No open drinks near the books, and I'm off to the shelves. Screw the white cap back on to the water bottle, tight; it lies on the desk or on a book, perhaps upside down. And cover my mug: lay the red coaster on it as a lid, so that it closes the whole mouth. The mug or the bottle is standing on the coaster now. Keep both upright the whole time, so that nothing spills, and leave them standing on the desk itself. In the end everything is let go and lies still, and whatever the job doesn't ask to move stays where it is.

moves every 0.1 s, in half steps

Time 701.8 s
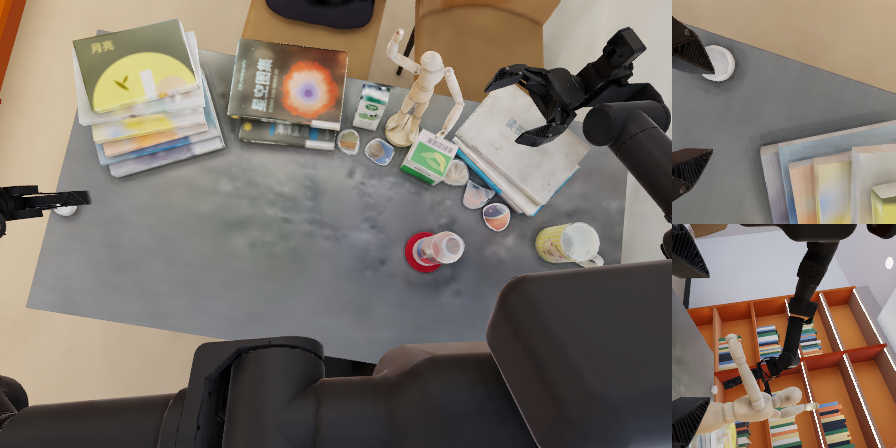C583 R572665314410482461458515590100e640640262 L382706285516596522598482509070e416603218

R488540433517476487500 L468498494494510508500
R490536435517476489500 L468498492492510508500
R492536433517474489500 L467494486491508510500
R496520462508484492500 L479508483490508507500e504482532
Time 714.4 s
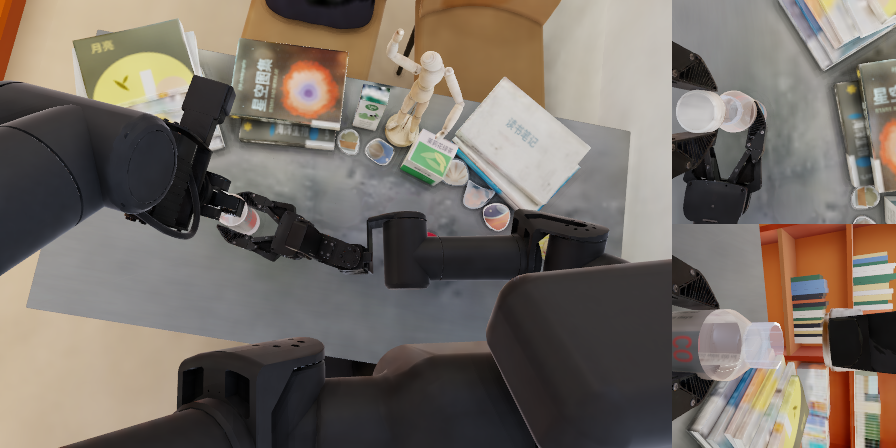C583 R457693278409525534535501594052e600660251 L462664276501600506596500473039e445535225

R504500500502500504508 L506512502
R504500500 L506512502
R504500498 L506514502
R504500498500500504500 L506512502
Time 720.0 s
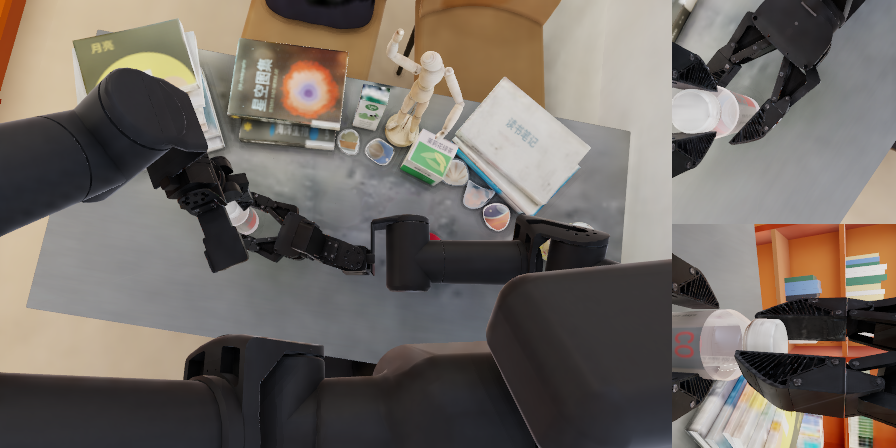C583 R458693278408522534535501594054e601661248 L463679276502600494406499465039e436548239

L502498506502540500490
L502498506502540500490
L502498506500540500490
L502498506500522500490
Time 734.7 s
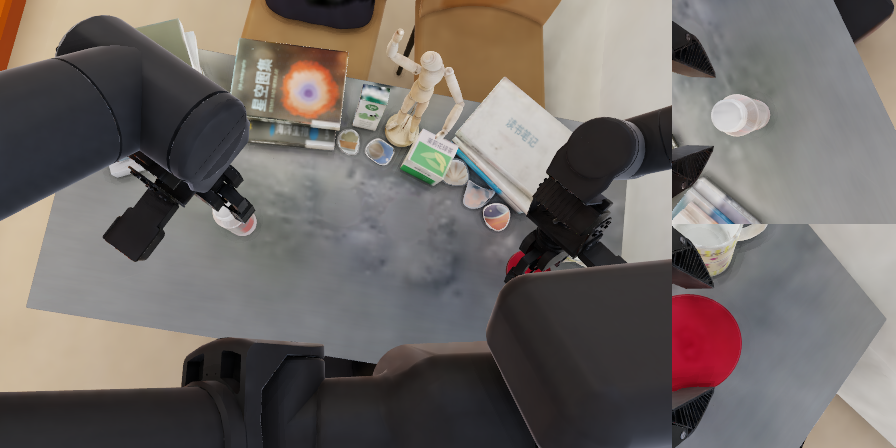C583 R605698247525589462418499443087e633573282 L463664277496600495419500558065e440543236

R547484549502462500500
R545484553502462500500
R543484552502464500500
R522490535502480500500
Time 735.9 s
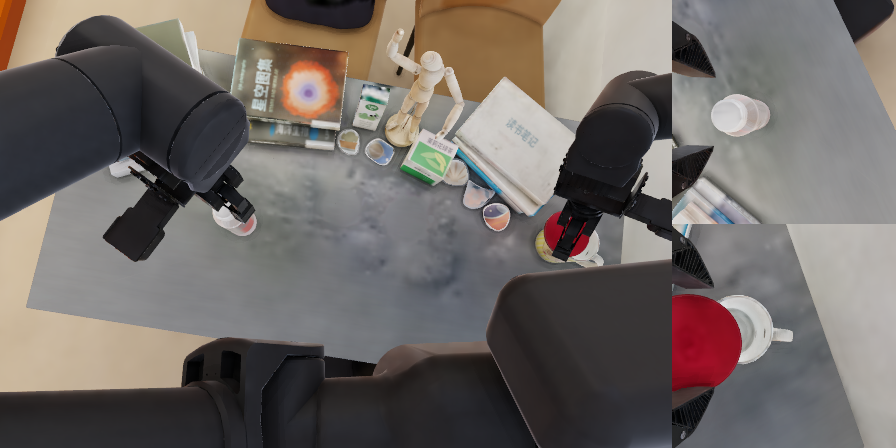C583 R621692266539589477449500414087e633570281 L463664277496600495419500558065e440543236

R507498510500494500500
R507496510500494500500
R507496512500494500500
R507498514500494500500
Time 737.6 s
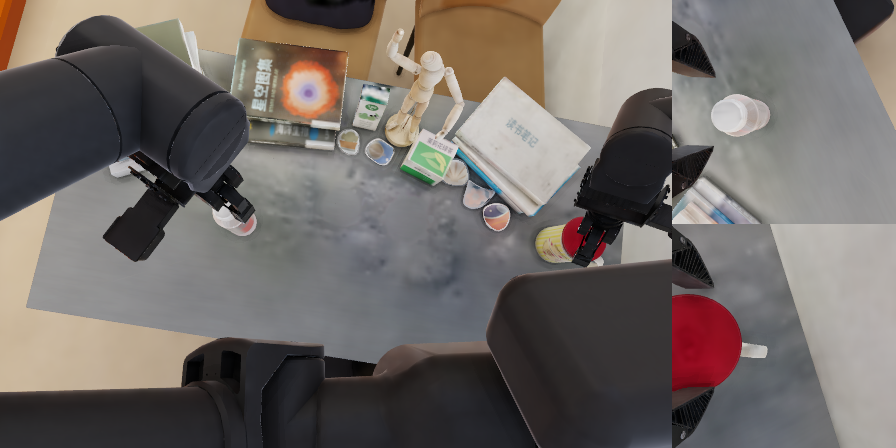C583 R632696264540589479453500412087e642573277 L463664277496600495419500558065e440543236

R504508494
R504510496500500500504
R504514496
R504512496
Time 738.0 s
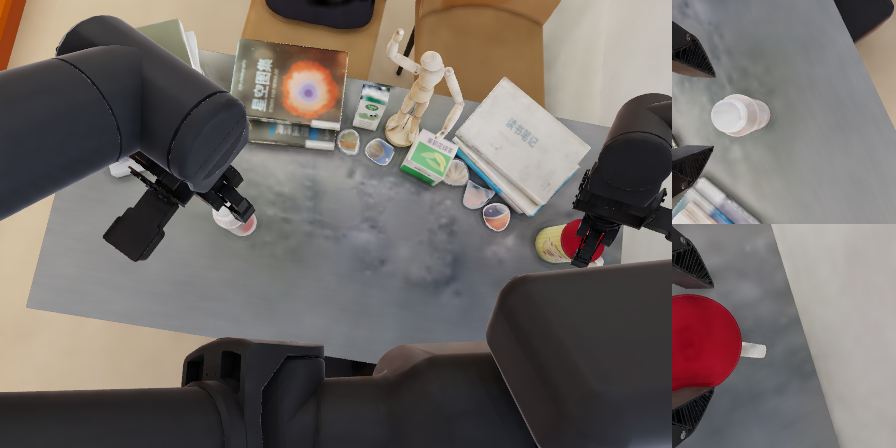C583 R633698263540589479454500411087e642575277 L463664277496600495419500558065e440543236

R502510498
R502510498
R502506498498500500490
R502502500500500500504
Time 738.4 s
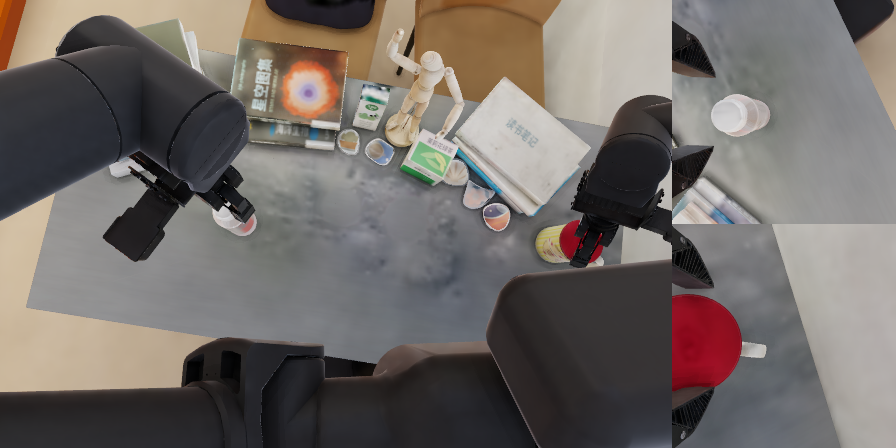C583 R633699263540589479453500412087e642576278 L463664277496600495419500558065e440543236

hold
hold
R500502500500500500490
hold
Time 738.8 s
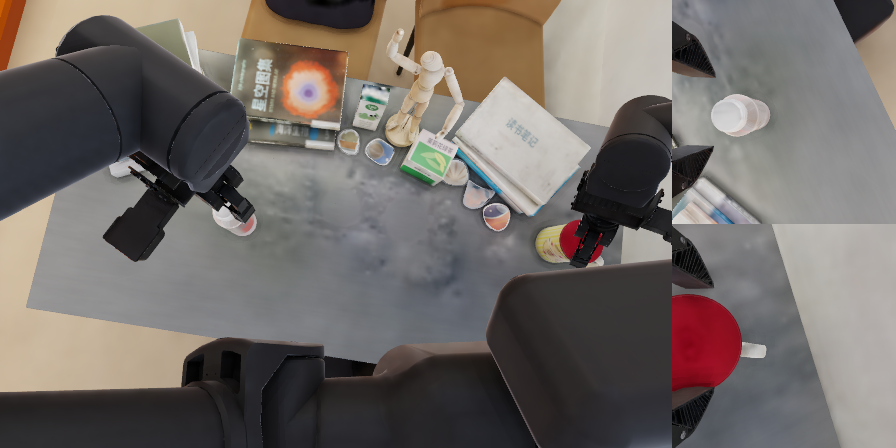C583 R633699263540589479453500411087e643576278 L463664277496600495419500558065e440543236

R500500500500500500518
R500500500500500500518
R500500500500500500515
R500500500500500500506
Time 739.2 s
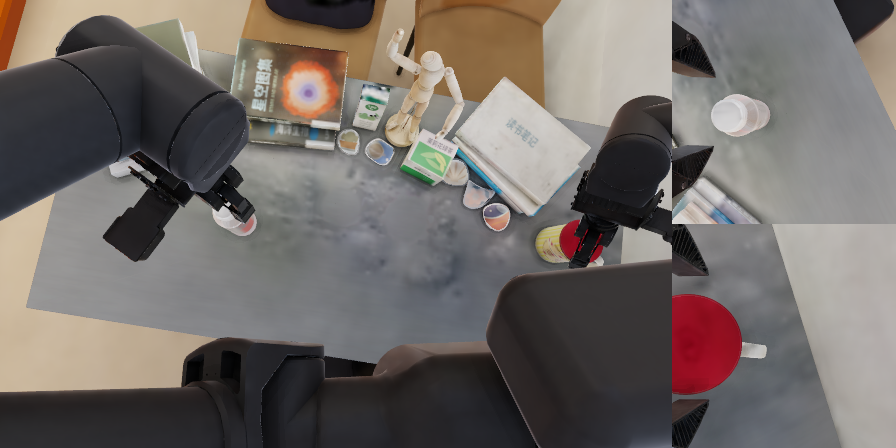C583 R633699263540589479453500412103e643576278 L463664277496600495419500558065e440543236

hold
hold
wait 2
R500478500
R500456500
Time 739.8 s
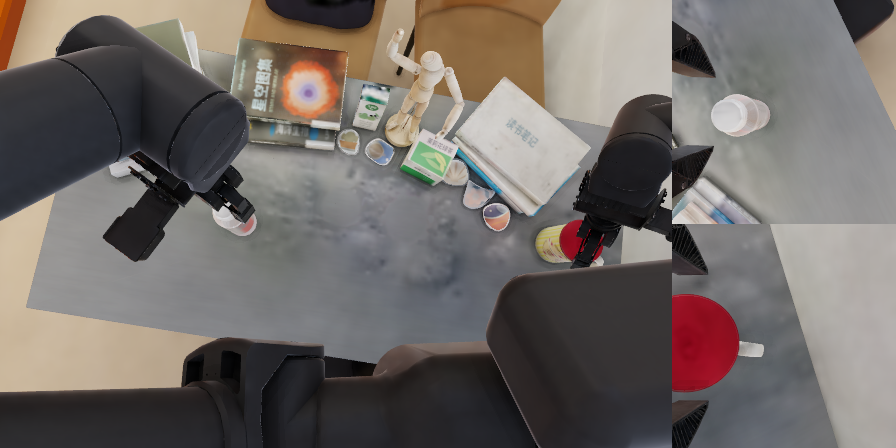C583 R633697262540589479453500411104e643574277 L463664277496600495419500558065e440543236

R498428502
R498412504
R498442508
R495480510
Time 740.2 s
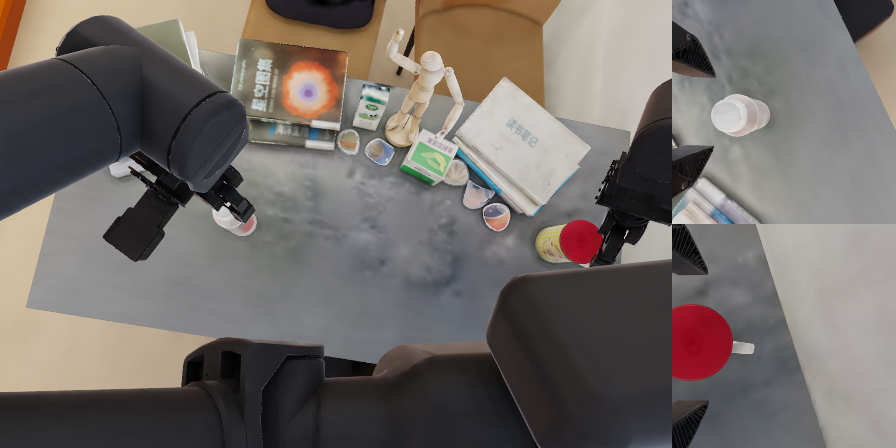C583 R633685263540589479453500411104e645566272 L463664277496600495419500558065e440543236

hold
hold
hold
hold
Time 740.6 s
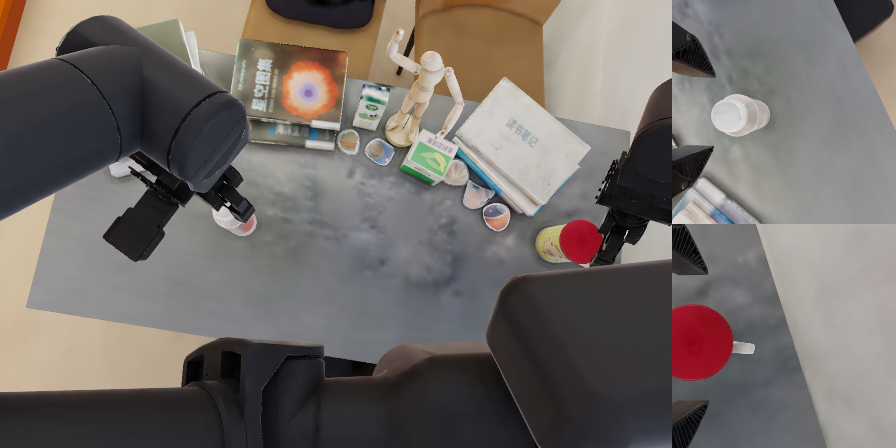C583 R633685263540589479453500412104e645565272 L463664277496600495419500558065e440543236

hold
hold
hold
hold
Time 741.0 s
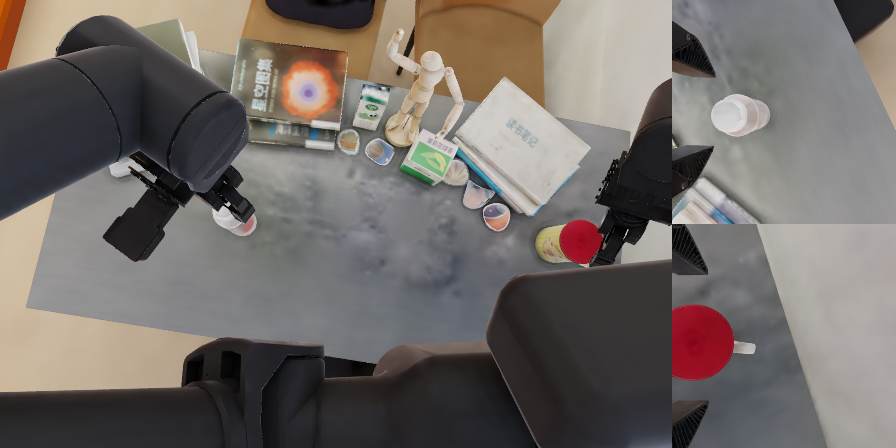C583 R633684263540589479453500412104e645565272 L463664277496600495419500558065e440543236

hold
hold
hold
hold
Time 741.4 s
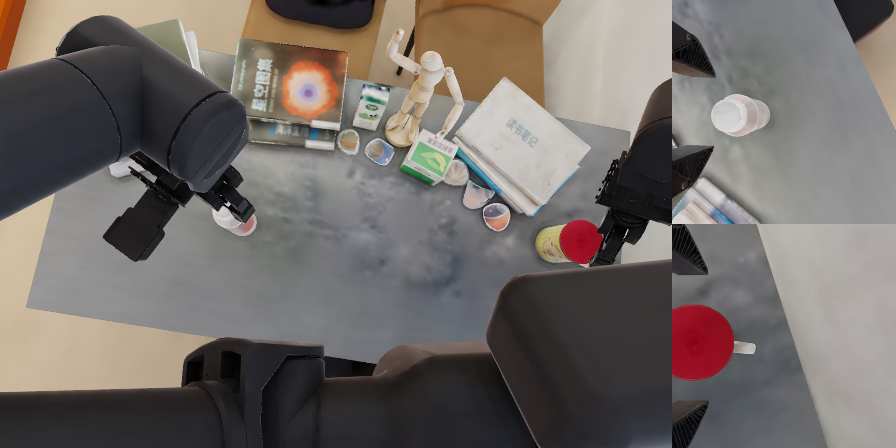C583 R633684263540589479453500412104e645565272 L463664277496600495419500558065e440543236

done
